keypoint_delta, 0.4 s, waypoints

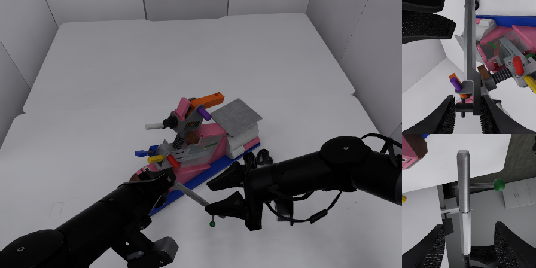R 24 455 229, -87 49 1, -9 -15 -98, 44. L -63 411 238, 47 46 76, -70 71 0, 22. Camera 688, 0 77 64, 100 0 0

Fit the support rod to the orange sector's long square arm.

R477518501501501508499501499 L500500500515485500485516500
